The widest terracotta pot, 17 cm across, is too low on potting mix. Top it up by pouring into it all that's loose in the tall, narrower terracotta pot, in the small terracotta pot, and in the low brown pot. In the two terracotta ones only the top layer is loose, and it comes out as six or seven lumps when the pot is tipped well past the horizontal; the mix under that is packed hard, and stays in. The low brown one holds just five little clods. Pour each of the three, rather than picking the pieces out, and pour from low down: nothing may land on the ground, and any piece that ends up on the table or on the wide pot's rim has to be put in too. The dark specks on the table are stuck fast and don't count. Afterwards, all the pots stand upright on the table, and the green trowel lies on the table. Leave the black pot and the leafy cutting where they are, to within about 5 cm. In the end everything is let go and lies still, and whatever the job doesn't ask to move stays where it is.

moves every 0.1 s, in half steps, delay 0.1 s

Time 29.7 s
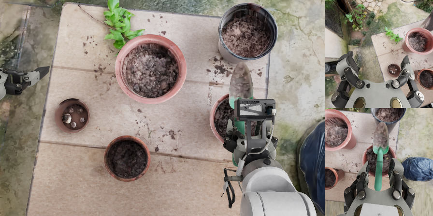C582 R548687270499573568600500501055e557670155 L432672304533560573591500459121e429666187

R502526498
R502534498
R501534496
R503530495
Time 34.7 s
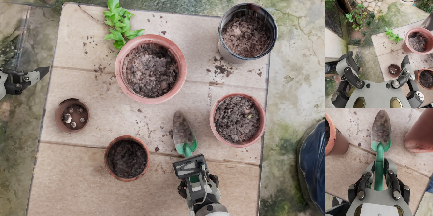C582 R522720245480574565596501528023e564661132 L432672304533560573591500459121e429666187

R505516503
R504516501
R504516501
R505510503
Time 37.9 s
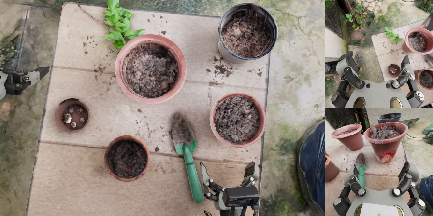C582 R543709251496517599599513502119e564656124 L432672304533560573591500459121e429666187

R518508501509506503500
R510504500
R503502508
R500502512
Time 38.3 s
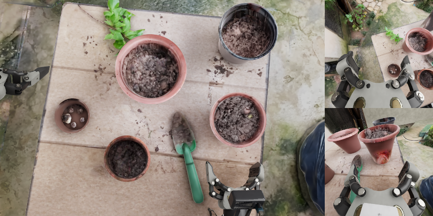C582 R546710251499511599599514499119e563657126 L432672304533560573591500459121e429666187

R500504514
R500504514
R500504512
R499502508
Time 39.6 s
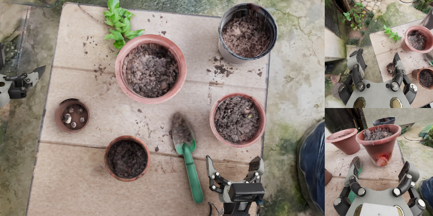C582 R547711255499511599599514499119e562659128 L433678301535559573591496460072e431666183

L503560467493500491466e497496458
L506562463494500491481
L506566461493498491492
L504564459493498491500
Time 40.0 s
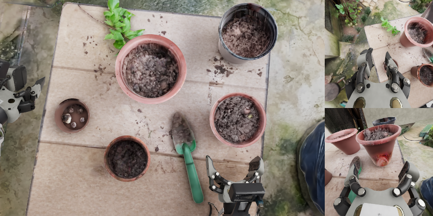C582 R547711255499511599599514499119e562659128 L435690294538560570591489460031e432665175

L502564459494498491500e491490459
L501564457493498491500e485488458
L505560465493500495500
L506548477
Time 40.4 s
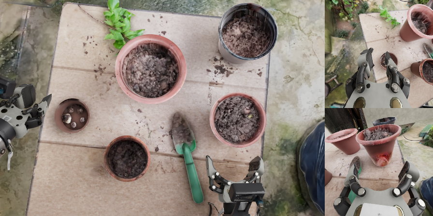C582 R547711255499511599599514499119e562659128 L435701287541560569591482462030e431664167

L507540483497500496500
L506532485e482494487
L504526489e476492488
L504522489498502498500
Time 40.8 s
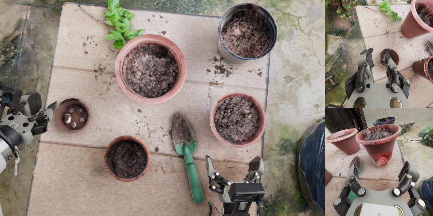C582 R547711255499511599599514499119e562659128 L436708284542560569590480462030e431663165

L505520493
L504516497
L504516499
L504514499e482496499
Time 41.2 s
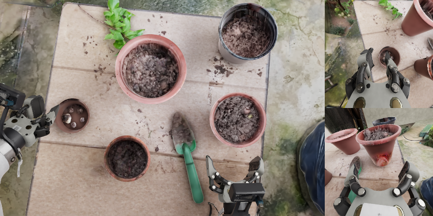C582 R547711255499511599599514499119e562659128 L436712283542560568590479462030e429662164

L504514501e479496497
L504512497
L502506498
hold
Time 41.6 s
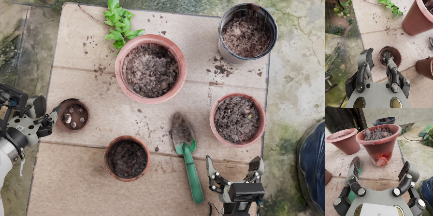C582 R547711255499511599599514499119e562659128 L437714283543560568590479462030e427662164

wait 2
L502508500
L504512499
L508522501
L509528503
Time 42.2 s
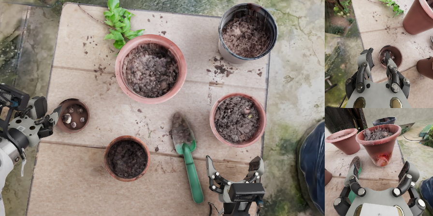C582 R547711255499511599599514499119e562659128 L437716283542560568590479462030e427662164

L511528502
L509524503
L509516503e488498504
L506510501e486498502
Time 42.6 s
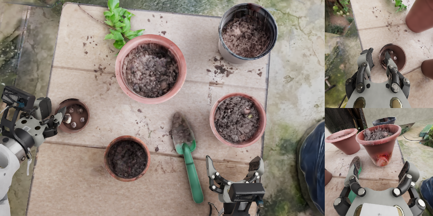C582 R547711255499511599599514499119e562659128 L438721283542560568590479462030e427662165

L502504500500502500470
L502502498500500500470
L502500500500500500482
hold
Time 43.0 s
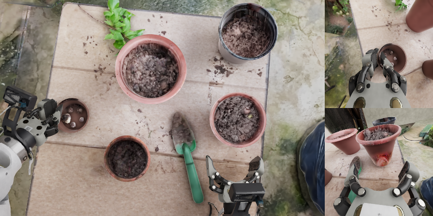C582 R547711255499511599599514499119e562659128 L439722283543560568590479462004e426662165

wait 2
L502486500
L502474500
L498444502
L494424501
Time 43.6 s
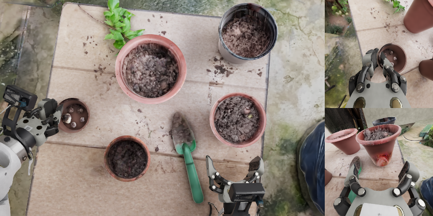C582 R547711255499511599599514499119e562659128 L440718283543560567590479461004e426662164

L494434503
L496456503
L496480501
L496490501
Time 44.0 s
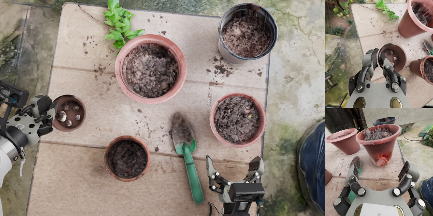C582 R547711255499511599599514499119e562659128 L440707283543560567590479461004e425661163

L494498499
L494498501
L496498501
L496498501
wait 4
L501486504501502504496
L503472506
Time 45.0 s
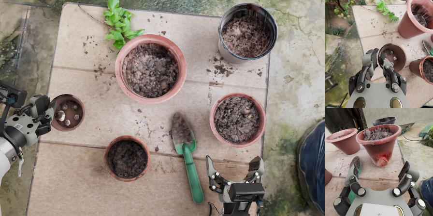C582 R547711255499511599599514499119e562659128 L439706283543560567590480462004e425661163

L520444525504506515496
L533428543506508527496
L558422562511512531497
L568432568511514531496
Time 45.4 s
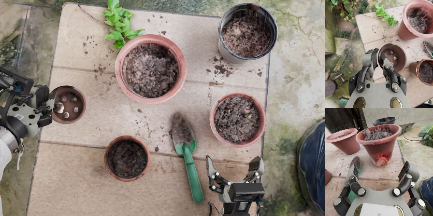C582 R547711255499511599599514499119e562659128 L442697289536565567591493458004e424662167

L569448562508512527496
L561460555508510523496
L560468549507510521496
L540480532506506511496
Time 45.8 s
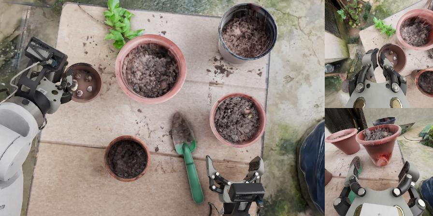C582 R547711255499511599599514499119e562659128 L453688300527568568587513453004e426665180

L541484530506506511496
L547486539505506519497
L564478547507510521496
L566478546510510523496
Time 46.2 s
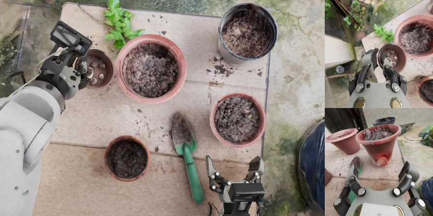C582 R547711255499511599599514499119e562659128 L461684307522568570583525450004e428665190

L566482544510510525497
L558486535507508519496
L550488524508508523497
L547488517511510529496
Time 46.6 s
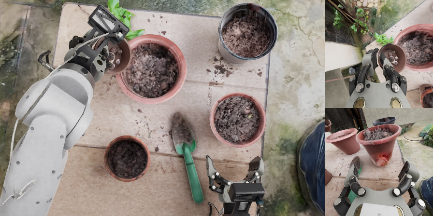C582 R547711255499511599599514499119e562659128 L471682315515567573576539448004e431665200

L546488507513512530496
L536490500513510532496
L534494495513510532497
L534494495515510532496
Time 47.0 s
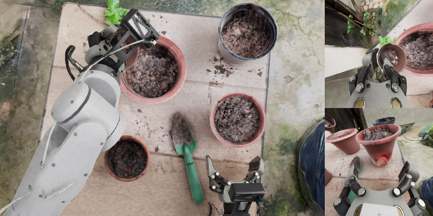C582 R547711255499511599599514499119e562659128 L478679317504562578560561448004e433664205

L533496493515510532497
L533498493515510532497
L533498491515510532496
L533498489515512532497
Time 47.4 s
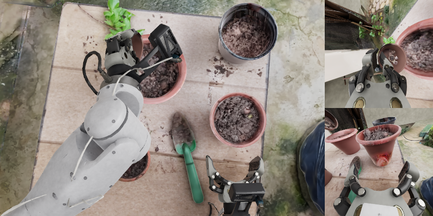C582 R547711255499511599599514499119e562659128 L484678315496553585541579453004e432663207

L533498489517512532497
L531500489517510532496
L530502487517510532497
L530502487519510529497
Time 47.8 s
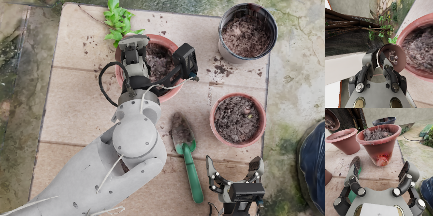C582 R547711255499511599599514499119e562659128 L489677313491540591519590462004e432662208

L528504487519510529497
L528504485519510529497
L526502486519510531496e508502499
L526504486519510531497e508502499
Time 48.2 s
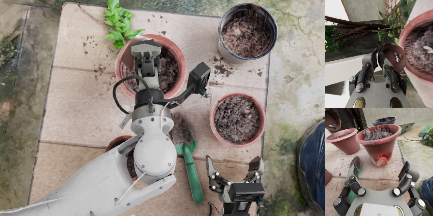C582 R547711255499511599599514499119e562659128 L494677311490525596497597475004e432662210

L528508483519508527496
L524506484518508523497
L519502489513506516497
L515502492510506515497
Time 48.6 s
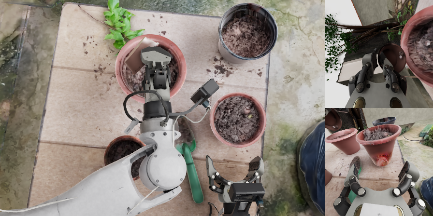C582 R547711255499511599599514499119e562659128 L498677308492511599478597488004e433662210

L513500492512506514497
L513500492513506516497e496490523
L509502494508504513497e494488527
L510500496508504511497
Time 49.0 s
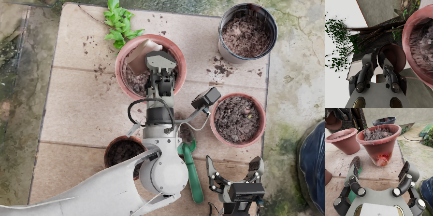C582 R547711255499511599599514499119e562659128 L500677307495503600469595496004e432661212

L509500494508504511497
L506500497505502507497
hold
hold
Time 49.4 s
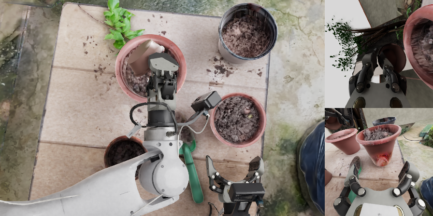C582 R547711255499511599599514499119e562659128 L501677306496499600464593500004e432660214

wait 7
L498500502497498494497
L495500505493498491497
L485498510485494482497
L480498513480492475497
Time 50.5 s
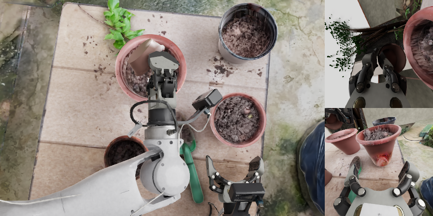C582 R547711255499511599599514499119e562659128 L501677307495502600468595496004e432660214

L477496518479490471497
L475498518477490469497
L472498517477490467497
L474496516479490467497
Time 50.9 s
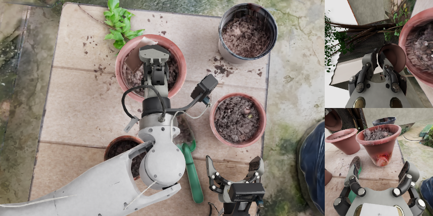C582 R547711255499511599599514499119e562659128 L496678310491520598488597479004e432661212

L472496517479490467497
L472496515481490467497e504510477
L470496515481490467497e506510475
L469500511478490465497
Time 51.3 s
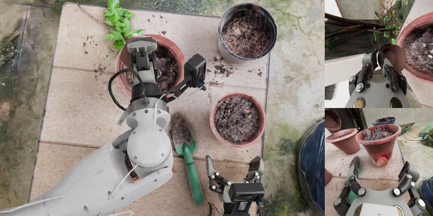C582 R547711255499511599599514499119e562659128 L492677313491534593509594466004e432662210

L466498514480490465497
L468498513483490466497
L465500512484488466497
L467500509484488464497
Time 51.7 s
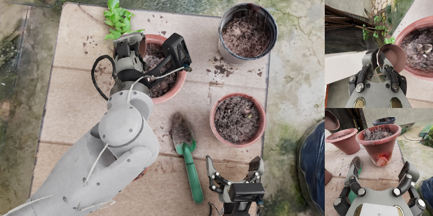C582 R547711255499511599599514499119e562659128 L486678315496551586536581453004e433663207

L467504509482490464497
L467504509484490464497
L465504508486488464497
L464504506484490464497
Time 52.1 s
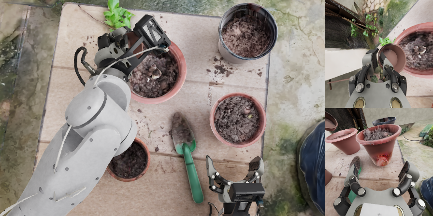C582 R547711255499511599599514499119e562659128 L480679316505561579558563448004e433664205

L461506498486490464497
L454506493488488463497
L445514474489488469497
L437514463490490473497
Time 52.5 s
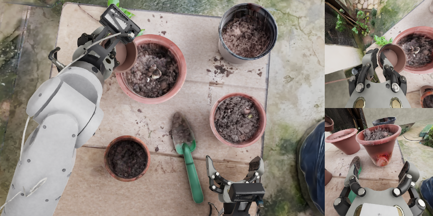C582 R547711255499511599599514499119e562659128 L473681315516567573575540447004e433665200

L441514461490492477497
L439514461493492479497
L441518459495492479497
L436522455495490479497
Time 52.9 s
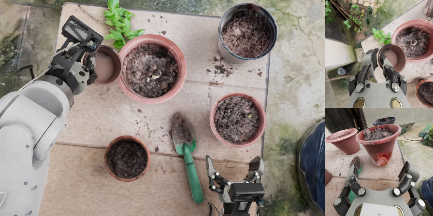C582 R547711255499511599599514499119e562659128 L465683308524568570582525448004e430666191

L455514469496494486497
L457516468496494486497
L453520461495494483497
L442530453493490481497
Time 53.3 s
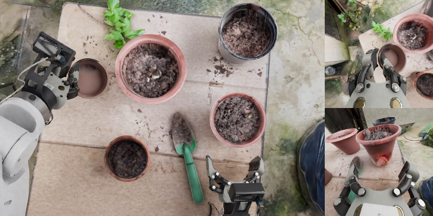C582 R547711255499511599599514499119e562659128 L456686301530566569586512451004e427665182

L458520468496494486497e502496459
L462524467496494486497
L462532462497492478497
L450546453492490477497
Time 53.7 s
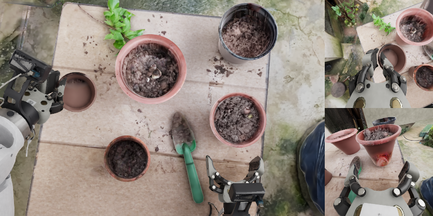C582 R547711255499511599599514499119e562659128 L447692293536564568589498454004e427664172

L464532467494492487497
L474540476496494488497
L480554477497494482497
L473572468495492481497
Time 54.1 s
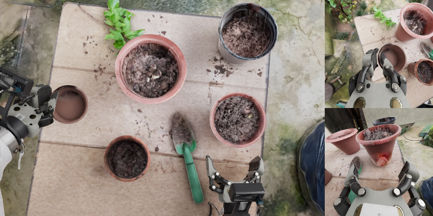C582 R547711255499511599599514499119e562659128 L442700287541562567590486458004e427662166

L482544478496494488497
L490540489
L496540501
L500546500
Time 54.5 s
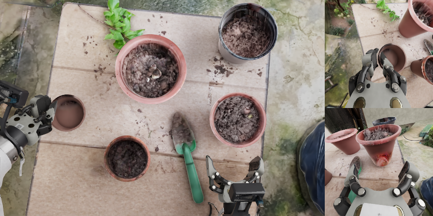C582 R547711255499511599599514499119e562659128 L439710283543560567590479461004e427662163

L500536500
L500528500
L500522500
L500516502
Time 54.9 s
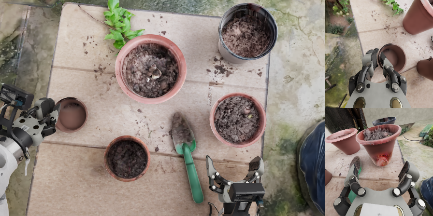C582 R547711255499511599599514499119e562659128 L439716283543561567590479462004e428662164

L500512502e486498500
L500512502e486496500
L500514498
L498516498
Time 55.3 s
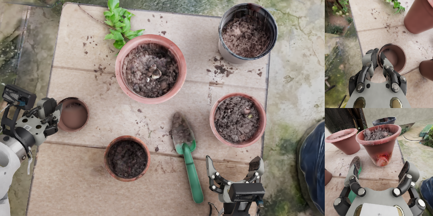C582 R547711255499511599599514499119e562659128 L439720284543560567590479462004e426662165

L498510500
L498504500
hold
hold
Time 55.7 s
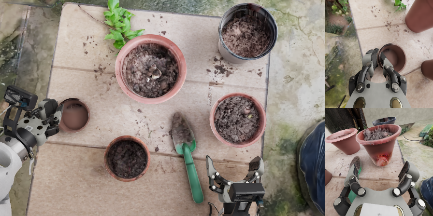C582 R547711255499511599599514499119e562659128 L439721283543560567590479462004e426662165

hold
L498500500500500502527
L498500500500500502527
L496488499500500500520
L494476499
